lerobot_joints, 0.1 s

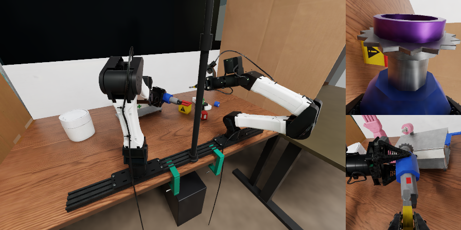R joints 14 19 35 -34 -23 14, 186 -133 288, 75 59 -30, 49 -80 -34, 8. L joints -26 84 39 24 28 -74, 337 -4 193, 53 -78 -34, 11 -34 93, 54. Camera -386 284 528, 77 -37 -51, -43 -90 0
{"right_j1.pos": 14.2, "right_j2.pos": 19.2, "right_j3.pos": 35.2, "right_j4.pos": -34.1, "right_j5.pos": -23.0, "right_j6.pos": 13.7, "right_grip.pos": 8, "left_j1.pos": -26.4, "left_j2.pos": 84.2, "left_j3.pos": 38.7, "left_j4.pos": 23.7, "left_j5.pos": 28.0, "left_j6.pos": -73.9, "left_grip.pos": 57}

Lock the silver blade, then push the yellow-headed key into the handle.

{"right_j1.pos": 17.5, "right_j2.pos": 21.9, "right_j3.pos": 32.7, "right_j4.pos": -30.3, "right_j5.pos": -20.4, "right_j6.pos": 14.7, "right_grip.pos": 0, "left_j1.pos": -24.1, "left_j2.pos": 85.6, "left_j3.pos": 42.6, "left_j4.pos": 20.7, "left_j5.pos": 33.0, "left_j6.pos": -94.4, "left_grip.pos": 44}
